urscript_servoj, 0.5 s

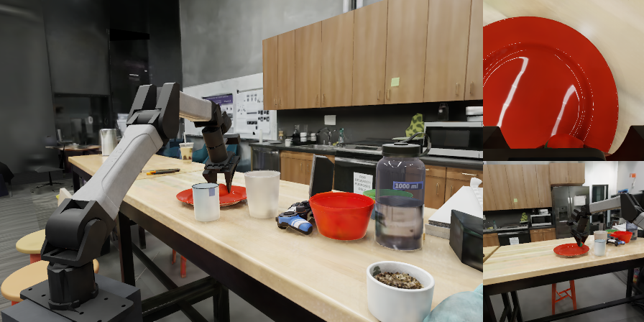R joints 9 143 135 -57 1 -2, 540 82 52, 43 5 -90, 18 -98 3, 43. Camera -258 -463 268, 86 50 -13, 50 -86 -3
servoj([0.1598, 2.4949, 2.3630, -0.9946, 0.0214, -0.0299])
rq_move(107)

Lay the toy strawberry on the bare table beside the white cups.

servoj([0.1065, 2.4607, 2.3728, -1.2381, 0.0238, -0.1035])
rq_move(143)
